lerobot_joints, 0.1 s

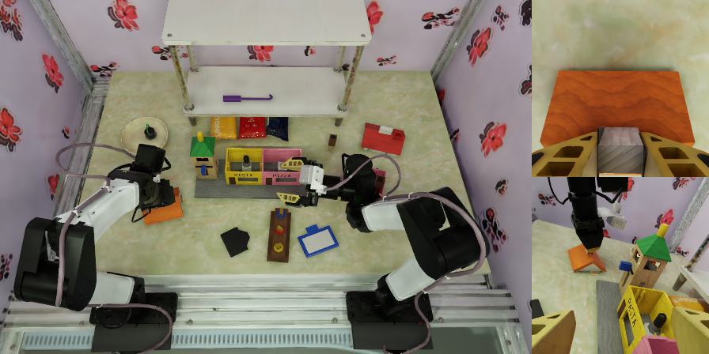R joints 21 90 24 56 -56 -29, 268 -54 163, 21 97 -9, 92 -17 36, 60. L joints -12 79 40 -32 -7 -23, 276 275 55, 34 8 -94, 24 -97 1, 24. Camera -166 -4 952, 49 -1 -87, -1 -100 0
{"right_j1.pos": 21.3, "right_j2.pos": 89.9, "right_j3.pos": 24.3, "right_j4.pos": 56.0, "right_j5.pos": -56.0, "right_j6.pos": -29.3, "right_grip.pos": 65, "left_j1.pos": -11.8, "left_j2.pos": 79.1, "left_j3.pos": 40.3, "left_j4.pos": -31.9, "left_j5.pos": -7.3, "left_j6.pos": -23.2, "left_grip.pos": 26}

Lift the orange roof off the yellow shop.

{"right_j1.pos": 21.3, "right_j2.pos": 89.9, "right_j3.pos": 24.3, "right_j4.pos": 56.0, "right_j5.pos": -56.0, "right_j6.pos": -29.3, "right_grip.pos": 64, "left_j1.pos": -11.7, "left_j2.pos": 79.0, "left_j3.pos": 40.3, "left_j4.pos": -31.8, "left_j5.pos": -7.3, "left_j6.pos": -23.1, "left_grip.pos": 58}
